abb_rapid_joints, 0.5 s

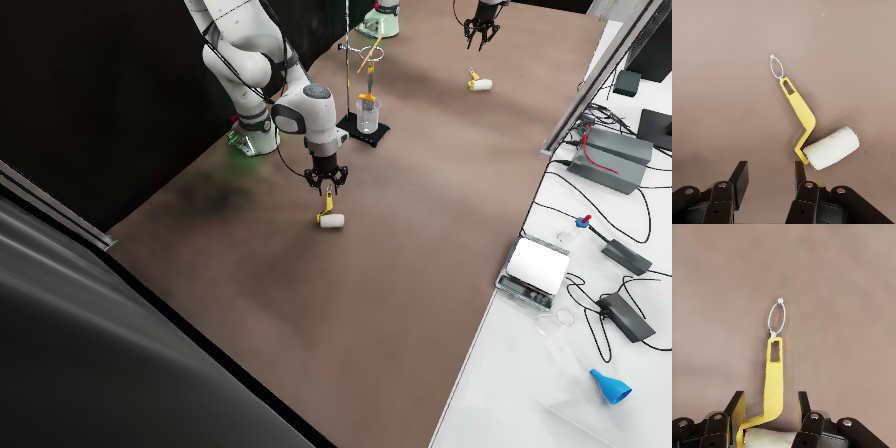R joints -90 8 72 -153 -34 159 -117, 418 -639 69, 8 -11 -99, 79 61 0, 48. L joints -45 18 22 -113 -8 129 -111, 550 284 162, 0 1 -100, 100 2 0, 43. Camera 844 -1138 868, -35 42 -84, 83 56 -6
T_ROB_R: MoveAbsJ [-90.4,8.0,72.2,-153.2,-33.8,158.8,-116.9], vmax, fine, tool0;
T_ROB_R: g_MoveTo 48.1;
T_ROB_L: MoveAbsJ [-45.4,18.0,21.6,-113.2,-7.7,129.4,-110.6], vmax, fine, tool0;
T_ROB_L: g_MoveTo 42.7;

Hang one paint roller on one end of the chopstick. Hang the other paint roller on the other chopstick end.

T_ROB_R: MoveAbsJ [-89.9,8.5,71.6,-153.3,-34.2,158.7,-115.9], vmax, fine, tool0;
T_ROB_R: g_MoveTo 48.2;
T_ROB_L: MoveAbsJ [-41.8,22.7,23.4,-115.7,-17.7,138.1,-121.8], vmax, fine, tool0;
T_ROB_L: g_MoveTo 48.3;
